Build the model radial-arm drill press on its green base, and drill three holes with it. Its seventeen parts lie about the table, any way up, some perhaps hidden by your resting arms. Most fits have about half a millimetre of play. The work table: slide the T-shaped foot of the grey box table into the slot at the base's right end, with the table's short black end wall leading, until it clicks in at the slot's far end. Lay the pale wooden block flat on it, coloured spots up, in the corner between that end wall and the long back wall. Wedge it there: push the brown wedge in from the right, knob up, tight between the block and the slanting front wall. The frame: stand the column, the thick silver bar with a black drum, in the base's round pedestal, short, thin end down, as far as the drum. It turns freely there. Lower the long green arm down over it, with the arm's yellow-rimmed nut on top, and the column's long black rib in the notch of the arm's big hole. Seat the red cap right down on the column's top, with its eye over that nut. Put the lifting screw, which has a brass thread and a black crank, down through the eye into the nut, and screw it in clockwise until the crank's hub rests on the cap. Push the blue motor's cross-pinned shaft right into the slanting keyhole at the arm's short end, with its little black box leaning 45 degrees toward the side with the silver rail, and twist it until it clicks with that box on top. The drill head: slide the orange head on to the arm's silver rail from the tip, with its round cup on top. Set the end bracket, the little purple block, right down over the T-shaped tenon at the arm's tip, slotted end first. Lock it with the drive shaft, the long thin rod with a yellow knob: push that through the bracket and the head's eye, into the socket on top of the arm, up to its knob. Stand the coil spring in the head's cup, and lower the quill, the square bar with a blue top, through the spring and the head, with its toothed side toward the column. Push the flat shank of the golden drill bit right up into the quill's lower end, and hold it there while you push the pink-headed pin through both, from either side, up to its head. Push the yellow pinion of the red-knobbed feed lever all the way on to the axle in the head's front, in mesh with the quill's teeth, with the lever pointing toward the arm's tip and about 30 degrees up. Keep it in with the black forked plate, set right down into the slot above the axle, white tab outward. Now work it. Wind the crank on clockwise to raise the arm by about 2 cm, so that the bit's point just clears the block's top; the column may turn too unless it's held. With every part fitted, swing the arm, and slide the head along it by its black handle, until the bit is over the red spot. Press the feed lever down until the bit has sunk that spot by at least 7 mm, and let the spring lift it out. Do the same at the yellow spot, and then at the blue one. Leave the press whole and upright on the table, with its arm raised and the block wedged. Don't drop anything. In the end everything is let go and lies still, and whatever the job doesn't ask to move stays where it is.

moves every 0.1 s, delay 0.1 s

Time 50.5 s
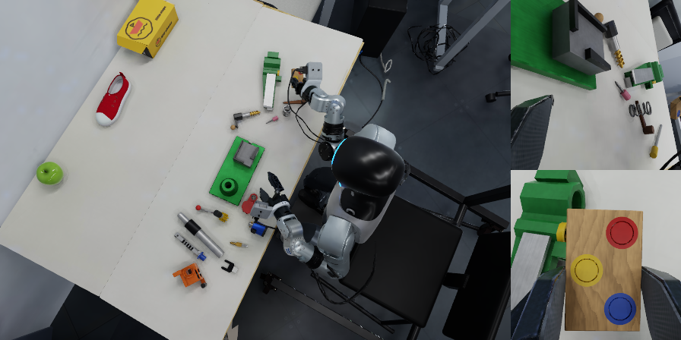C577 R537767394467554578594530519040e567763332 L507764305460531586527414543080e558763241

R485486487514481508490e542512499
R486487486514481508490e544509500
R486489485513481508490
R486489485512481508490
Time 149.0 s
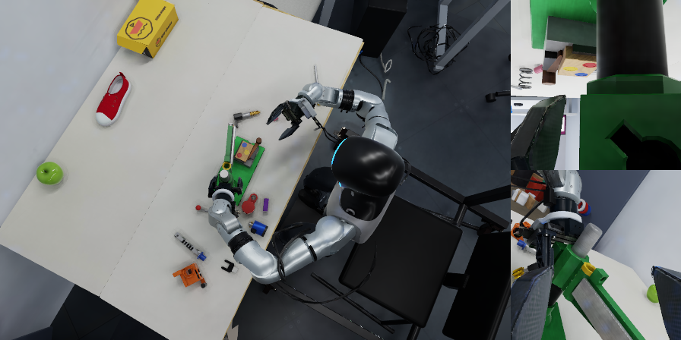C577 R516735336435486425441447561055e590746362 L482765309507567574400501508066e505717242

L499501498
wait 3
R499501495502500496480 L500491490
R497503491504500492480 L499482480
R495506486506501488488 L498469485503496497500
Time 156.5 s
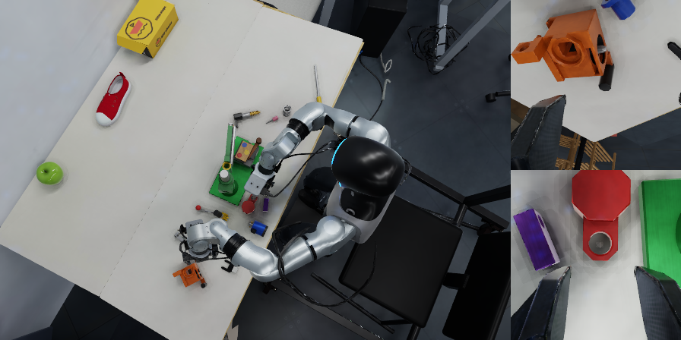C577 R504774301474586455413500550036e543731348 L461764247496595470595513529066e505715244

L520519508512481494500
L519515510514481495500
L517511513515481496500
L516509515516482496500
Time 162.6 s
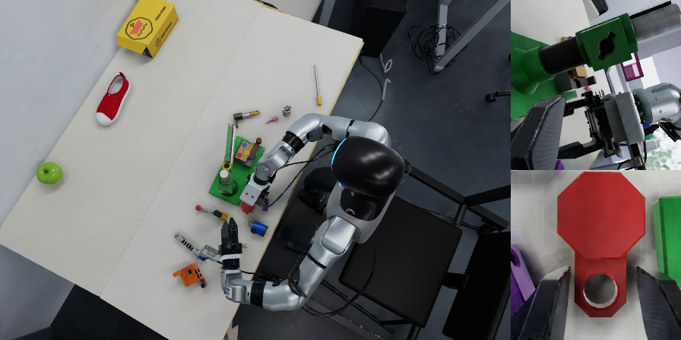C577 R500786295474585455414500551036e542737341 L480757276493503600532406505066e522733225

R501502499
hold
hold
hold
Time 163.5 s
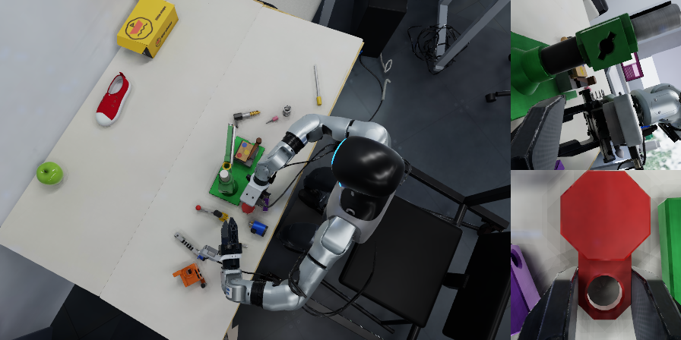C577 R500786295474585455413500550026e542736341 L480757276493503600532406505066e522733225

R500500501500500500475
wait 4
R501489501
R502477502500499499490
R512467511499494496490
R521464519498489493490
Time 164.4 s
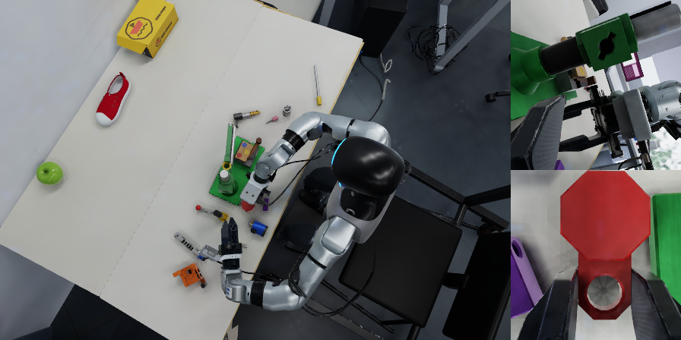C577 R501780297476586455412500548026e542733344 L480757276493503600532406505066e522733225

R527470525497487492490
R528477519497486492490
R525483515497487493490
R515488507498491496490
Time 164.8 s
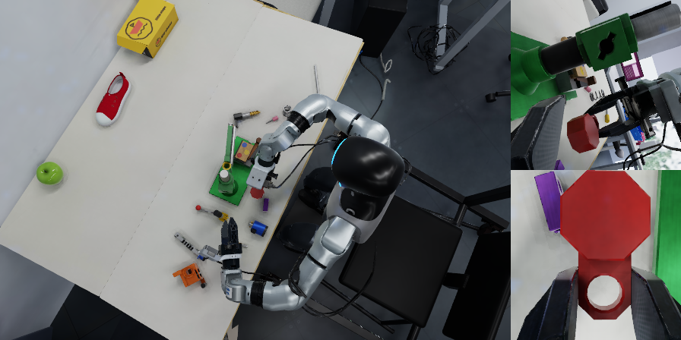C577 R509772307490587451407509536026e545725352 L480757276493503600532406505066e522733225

R511490507498493497490
R510491507498494497490
R508490511499495498490
R507492508499495498490
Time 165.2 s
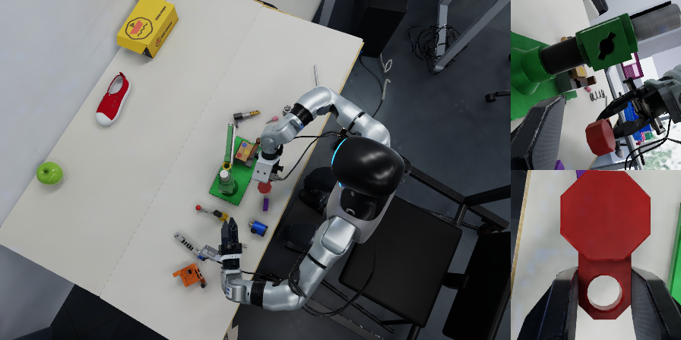C577 R513769310498586449405514529026e547722356 L480757276493503600532406505066e522733225

R506493506499496499490
R504494505499497499490
R504493505500497499490
R503493505500497499490
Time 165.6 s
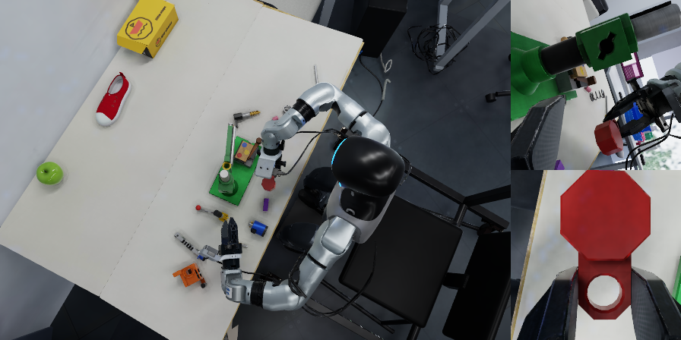C577 R515767313502586449405517524026e549720357 L480757276493503600532406505066e522733225

R503494506500497499490
R502495504
R500496502
R498497501
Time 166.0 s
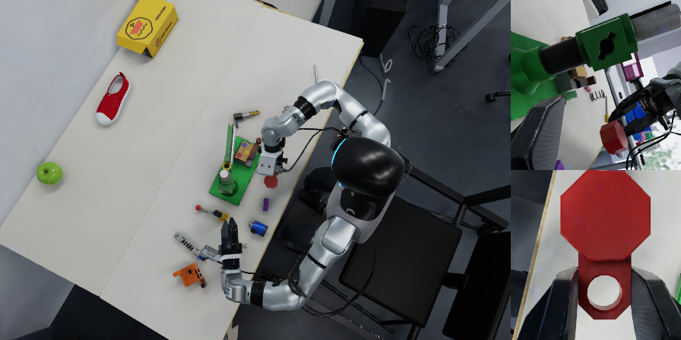C577 R517766314505586449404518522026e550719358 L480757276493503600532406505066e522733225

R498498500
R497498501
R497498501
R497498501
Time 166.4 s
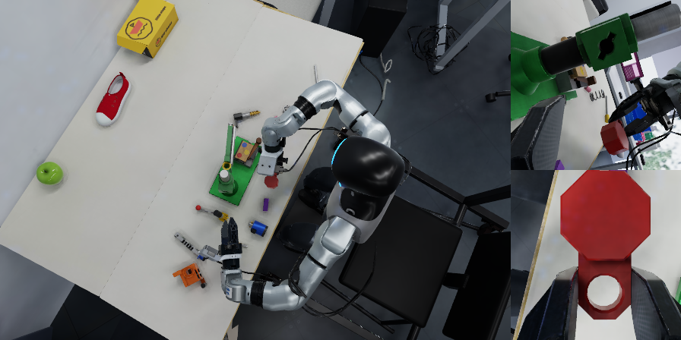C577 R517766314505586449404518521026e550719358 L480757276493503600532406505066e522733225

R499499500
hold
hold
hold
L504501503499501505490
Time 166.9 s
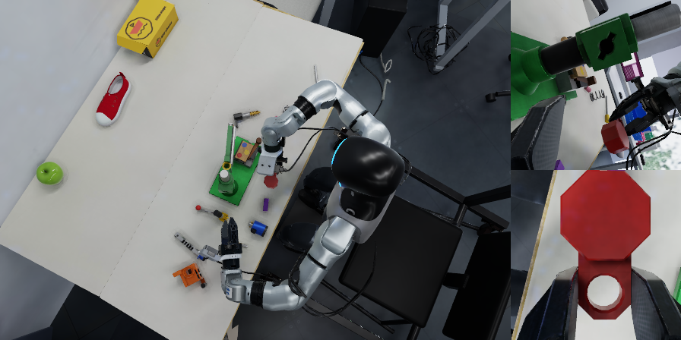C577 R516766314504586449404518521026e550719358 L480757276493503600532406505066e523733224

L509502506499503509490
L514502512499506515494
L517502516499508519500
L519505518499508521500
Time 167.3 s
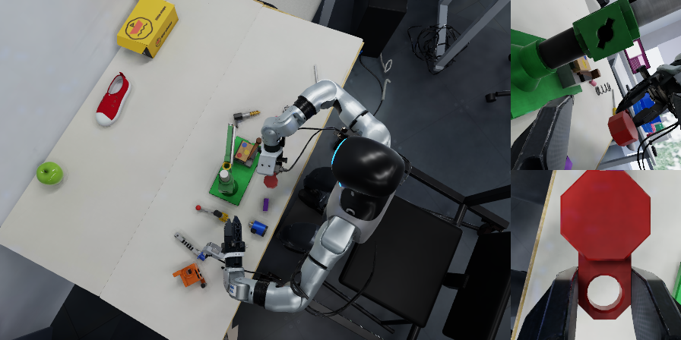C577 R516766314504586449404518522026e550719358 L484758278498504600545411505057e525734223

L520505518499508522500
L520504519499508522500
L520504518499509523500
L520504518499509522500
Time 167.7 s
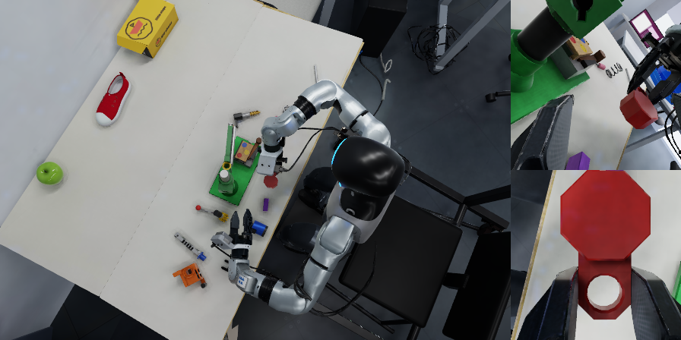C577 R516766314504586449404518522026e550719358 L491760284506507600565424501057e528736222

L520505518498509522500
L520506518498509522500e508512501
L521506518499509522500e508512501
L520506517498508522500
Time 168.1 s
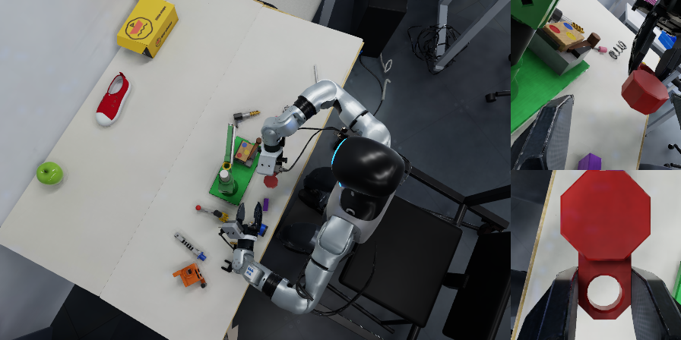C577 R516766314504586449404518522026e550719358 L498761291514511598582442495057e530739222

L520506517498508522500
L515504512499506514500
L514505511499506512500
L514505510499505512500
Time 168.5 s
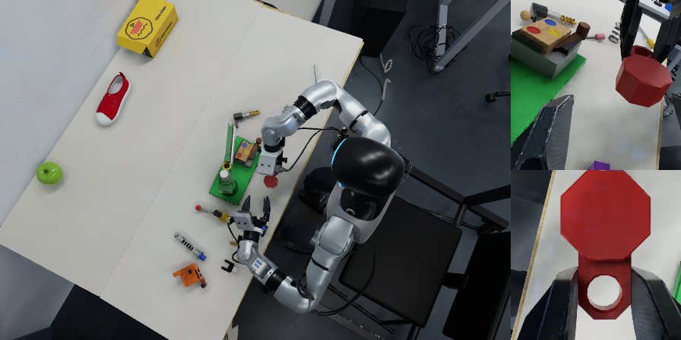C577 R516766314504586449404518522026e550719358 L503762295519517597591460490057e531741222

L515505511499506513500
L511502508500504509500
L509502507500503507500
L508502507500503506500
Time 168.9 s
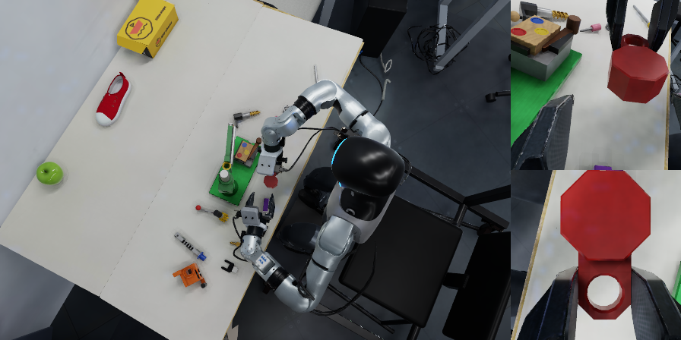C577 R516766314504586449404518522026e550719358 L506763297521521596595471486057e531741222

L509503507500504507500
L509503507500504507500
L510502507500504507500
L509502507500503507500
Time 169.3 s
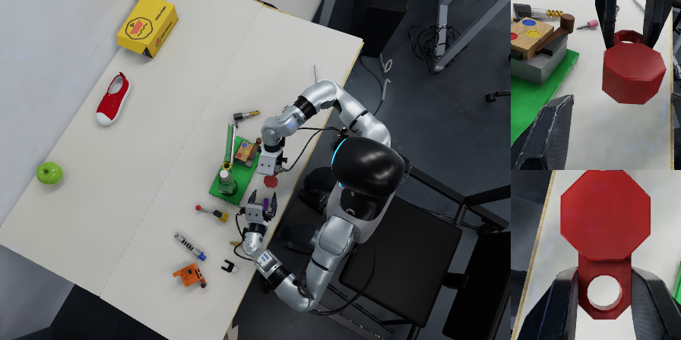C577 R516766314504586449404518522026e550719358 L508764299522524595596478483057e531742222

L507501506501502504500
L505500504
L503500502
L503499502
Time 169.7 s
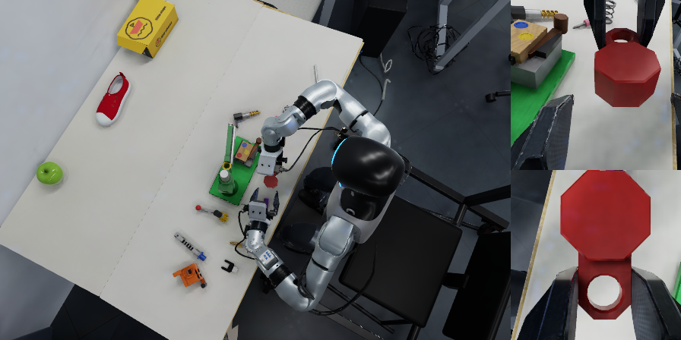C577 R516766314504586449404518522026e550719358 L509765300523524594596481481057e532742223

L503499502
L503500502
L502500501
hold
hold
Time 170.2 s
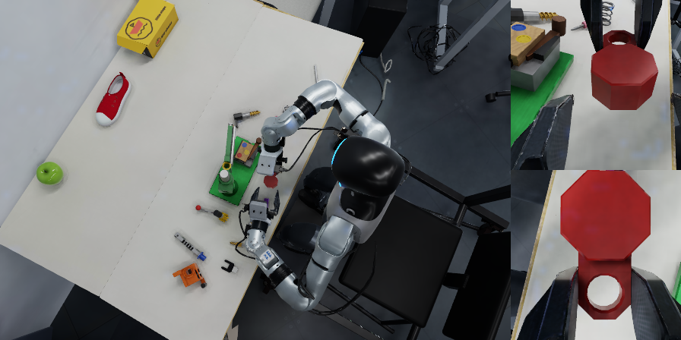C577 R516766314504586449404518522026e550719358 L510764301523524594596481481057e532743223

hold
L501501503
L502501506
L503502508
L504503508
L504503507499501501500
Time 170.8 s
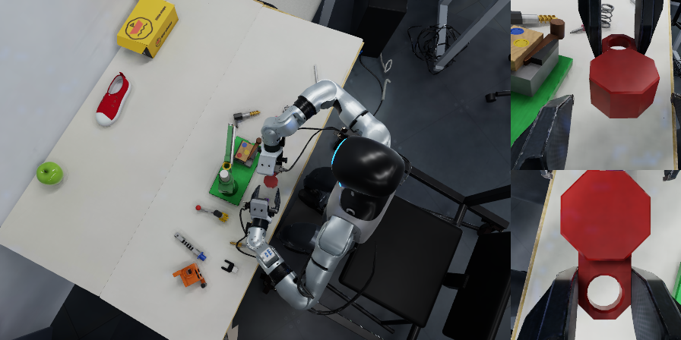C577 R516766314504586449404518522026e550719358 L511765303523523594596482481057e531744224

L503503507
L503503508
L503503508
L503503507
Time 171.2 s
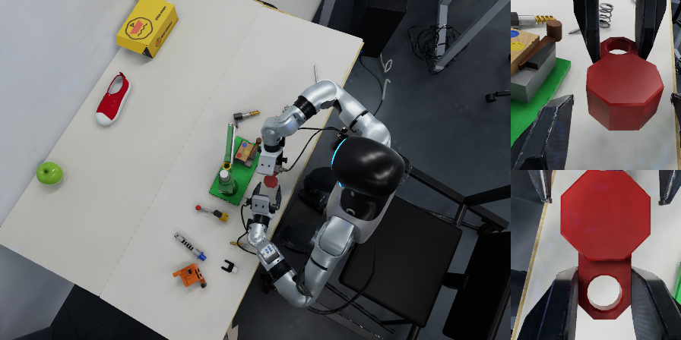C577 R516766314504586449404518522026e550719358 L512765306524524594596483480057e531745225

L503503507
L503503508
L503502506
L503502506
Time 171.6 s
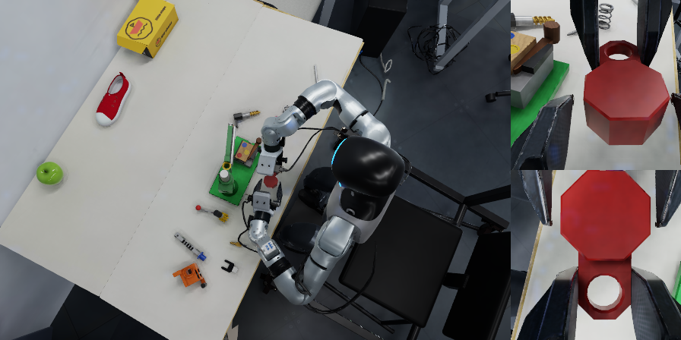C577 R516766314504586449404518522026e550719358 L512766308524524594596483480057e530747227

L502502507
L502502509
L502502506
L502502503
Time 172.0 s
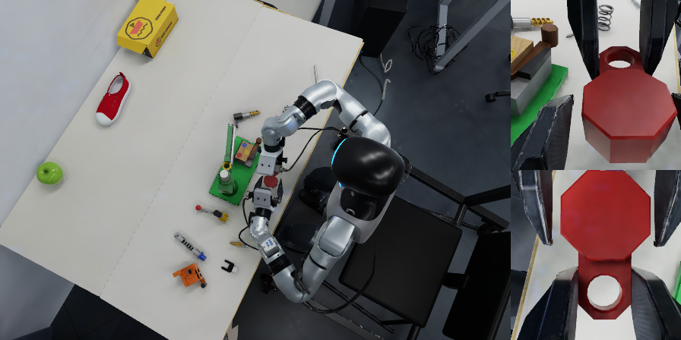C577 R516766314504586449404518522026e550719358 L513767310524524594596483480057e530748228

L501501501
hold
hold
L501500501501500500460
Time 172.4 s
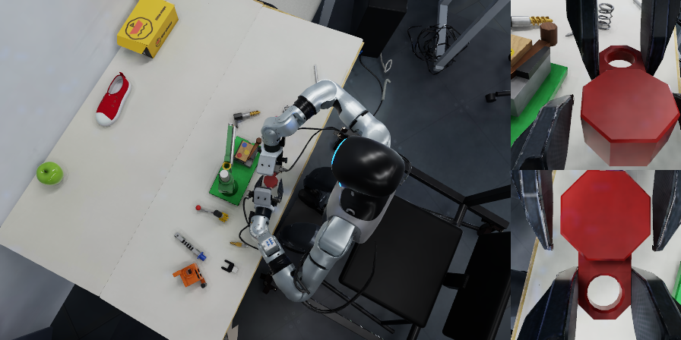C577 R516766314504586449404518522026e550719358 L513767311524524594596483480057e529748228

L501500500501500500460
L500500500500500500460
L500500500500500500460
L500500500500500500460
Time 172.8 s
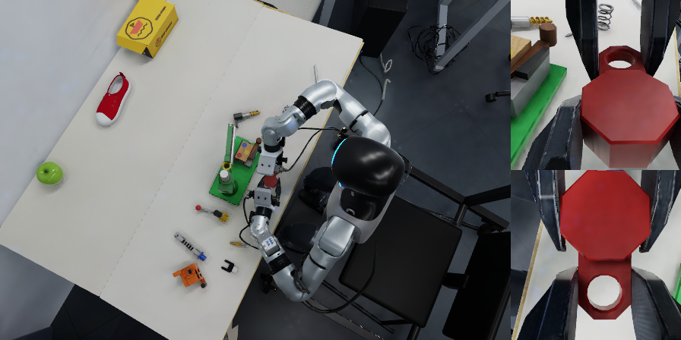C577 R516766314504586449404518522026e550719358 L513767311524524594596482480042e530748228

L500500500500500500460
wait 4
R499500500500500500525
R500500500500500500525
R500499500500500500521
hold
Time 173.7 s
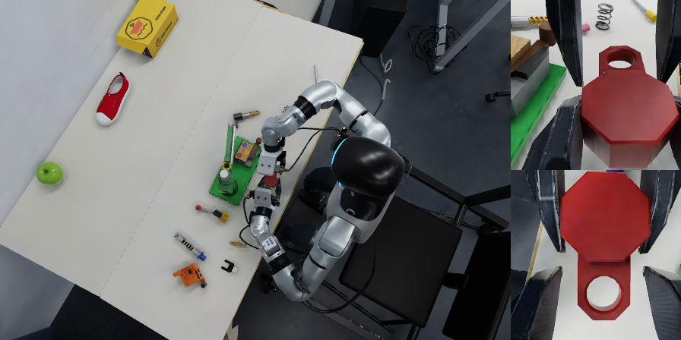C577 R516766314504586449404518522049e550719358 L513767311524524594596482480042e530748228

hold
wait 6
R499490506499500500500 L493490494502498497490
R498479513 L486481489504497494490
R497476514494501503500 L480471484506495490490
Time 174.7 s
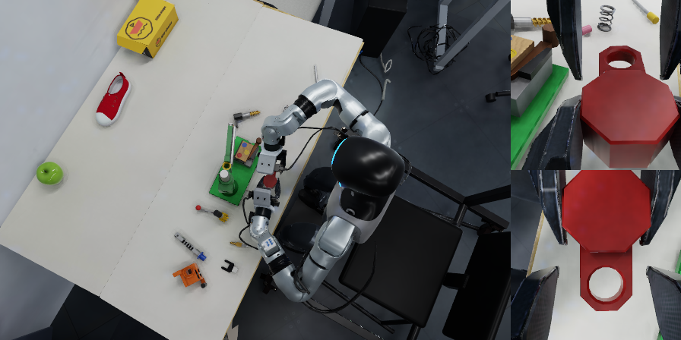C577 R516762317503586449404517522049e551718359 L511764309523522595596481481042e529747227

R496480510489503505500 L477469483507495488490
R495484507487503506500 L477469483507495488490
R494486505486503507500 L476468484509494487490
R493487504484504508500 L475467484509493485490
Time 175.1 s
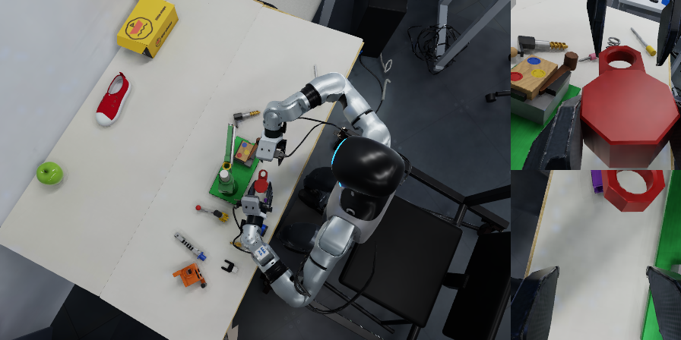C577 R514757321495579439404514525049e556717363 L504754304519511597594470485042e529743225

R494491503487504507500 L480474488507494488490
R492490502487503508500 L479474488507494488490
R492489503486504508500 L477472487508493487490
R493490504488504507500 L479475488507494488490
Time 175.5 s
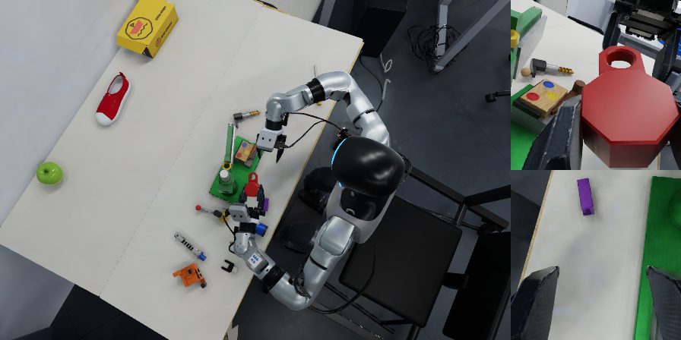C577 R512754322486567427405511529049e561720366 L496746299512500599589457489042e528740224

R493489503488504507500 L477473490507494489490
R493489503487504508500 L475470490507494489490
R493490504487504507500 L474470490506493489490
R493489505487504508500 L471471492503494494490
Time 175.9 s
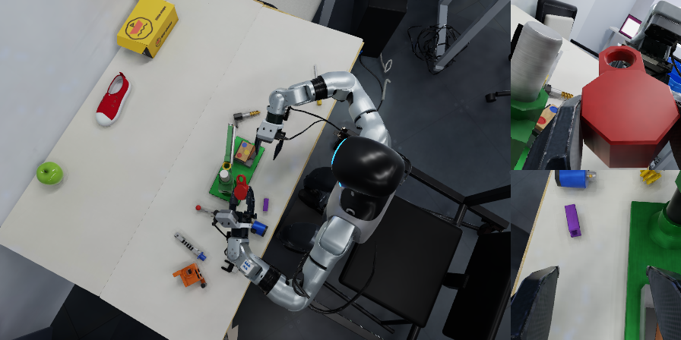C577 R510752324476555420406508533049e564724367 L489737296505492600584446491042e525737224

R492489505487504508500 L469470496499495500490
R493490504487504508500 L470473497497496502490
R492487505485505509500 L478486501494498506490
R491486506483505510500 L482493505491499511490e484491511
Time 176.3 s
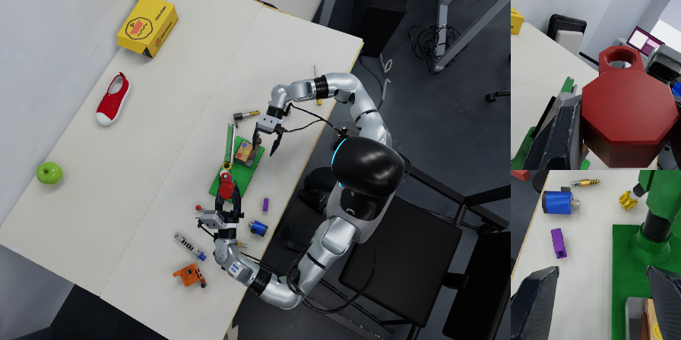C577 R507750326467540414408506538049e567728367 L479727296502493600586449495042e519732227

R490484507481506511500 L487499508488501516490
R490483507481506512500 L489503508487502517490
R491482508481507512500 L492508509488502517490
R490482509481507512500 L493509510488502518490
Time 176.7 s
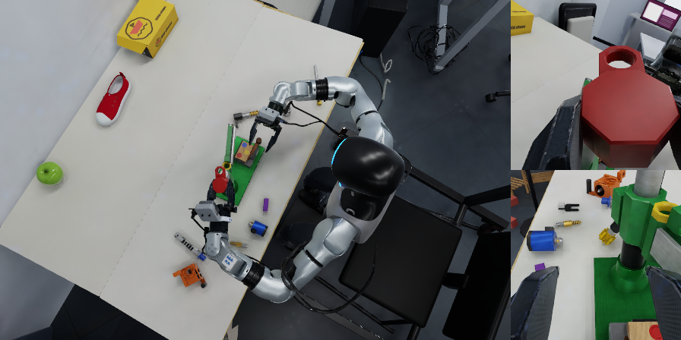C577 R504746329457517412411504545049e569733367 L476726300505507600595468497042e514729231

R491483509481506511500 L496511513489502518490
R492485509483506510500 L499512515490503516490
R495488507487504508500 L501511513493503512490
R497491505490503506500 L500509510495502510490
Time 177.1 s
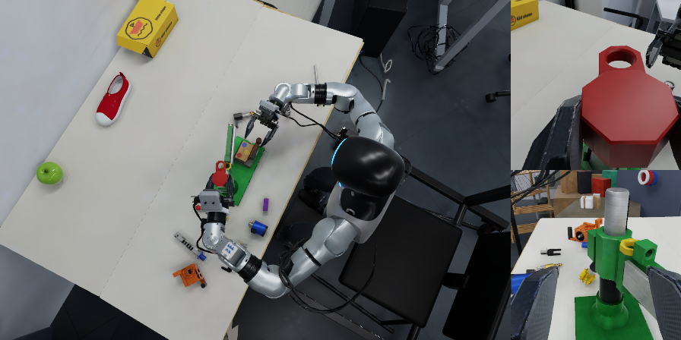C577 R501742332449494414414503551049e569738365 L477730305507520598599486496042e512729233

R498493503492502505500 L500507508496501508490
R499495502493502504500 L501505508497500507490
R499495502494501503500 L501503507497500507490
R499496502494501503500 L500502507498501506490
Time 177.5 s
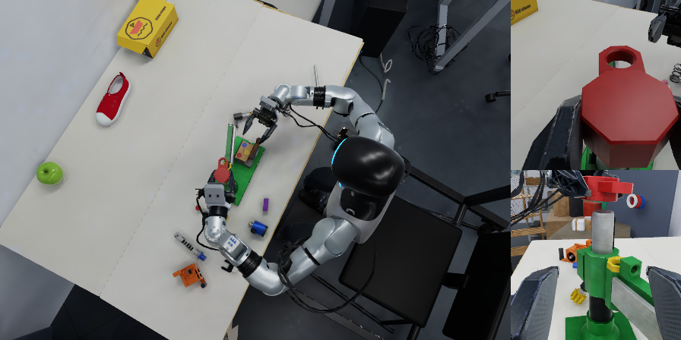C577 R499740333446485417416503554049e569741363 L477733308507525596600493495042e511729234

R499496501494501503500e499509495 L500503507498501506490
R500496501495501503500 L500503507498501505490
R500498500497500502500 L499501504499500504490
L498498502
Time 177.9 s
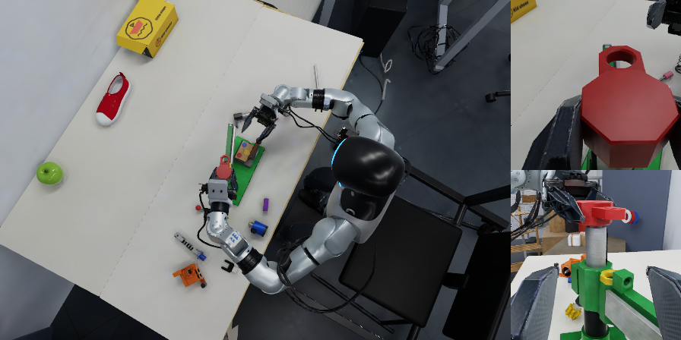C577 R498738334445478419417504555049e568742362 L478734310507529596600498493042e511729235

R502502498 L498497501
R502502497 L498497500
R502502497 L498497500
R502502497 L498497500
R502501498 L498497500
R501501498 L498497500
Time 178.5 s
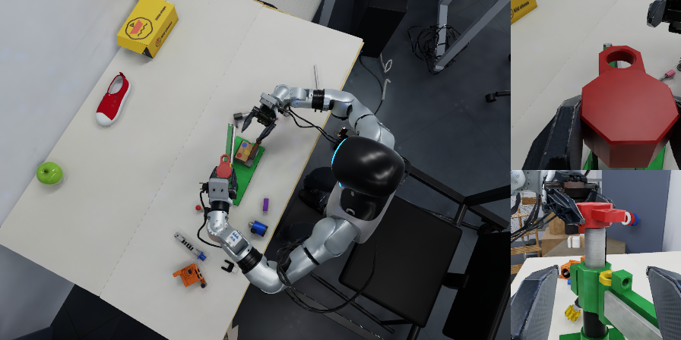C577 R499739334446478419417504555049e568743362 L478734310506529596600499494042e511730235

L499498500
hold
hold
hold
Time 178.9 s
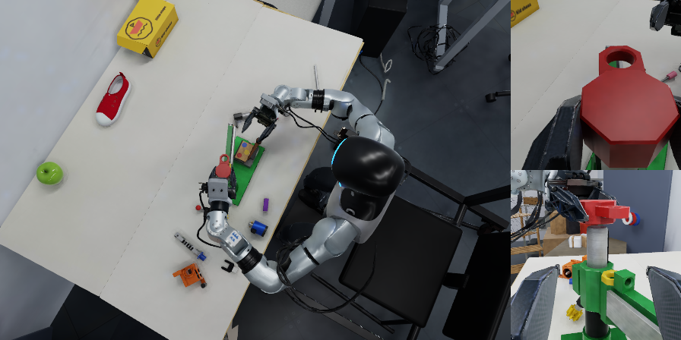C577 R499739334446478419416504555049e568743362 L478734310506528596600500494042e511730235

hold
L500501500
L500502499
L500506499
L500508499
L500506500
L500507499
L500508499499499500490
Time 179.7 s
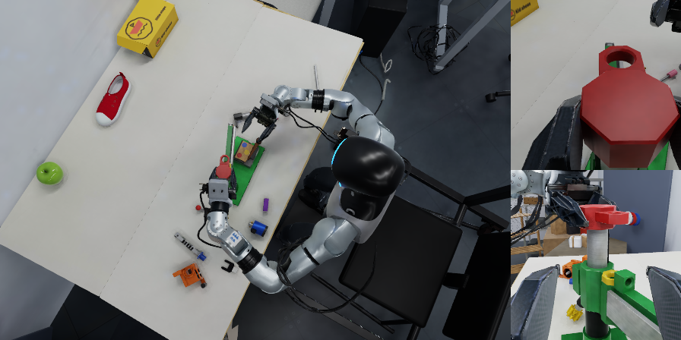C577 R499739334446478419416504555049e568743362 L478735310506528596600500494042e511731235

L500508499
L500507500
L500509500
L500508500
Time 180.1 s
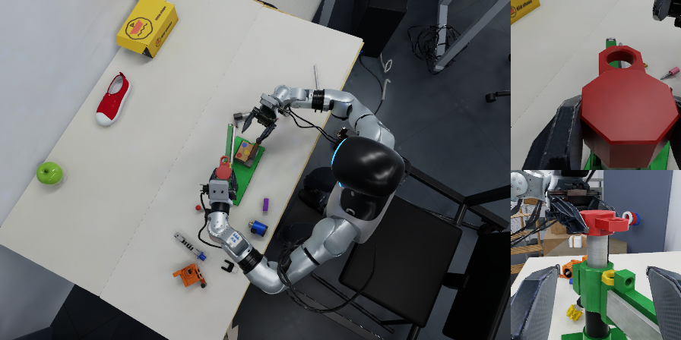C577 R499739334446478419416504555049e568743362 L478737310505528596600500495042e511731235

L500509499
L500510499
L500511499
L500510499498500499490
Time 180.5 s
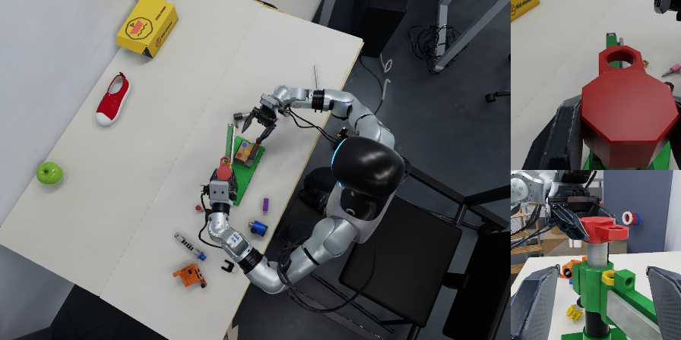C577 R499739334446478419416504555049e568743362 L477740310505528596600500495042e512732235

L500509499
L501509499497500498490
L501510498497500498490
L501511498497500497490
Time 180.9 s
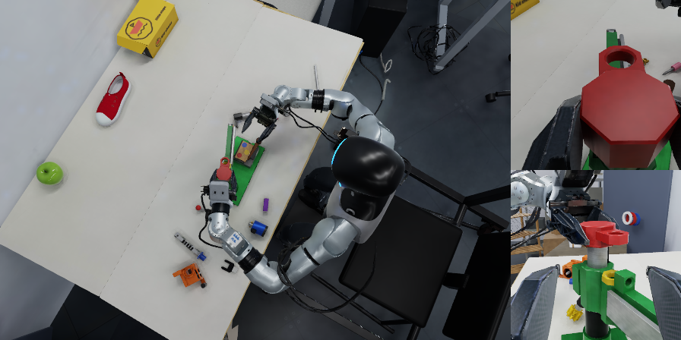C577 R499739334446478419416504555049e568743362 L477740310505528596600500495042e512733235

L501512498497500497490
L501514498496499497490
L501515497496499496490
L501516497495499496490
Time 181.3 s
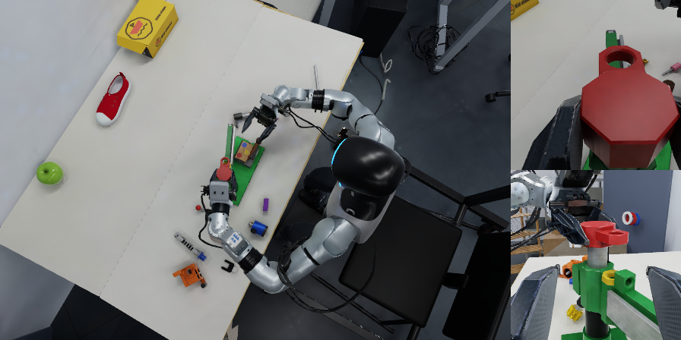C577 R499739334446478419416504555049e568743362 L478740310505527596600500494042e512733235

L501517497495499496490
L501518497494499496490
L500500500500500500490
hold
hold
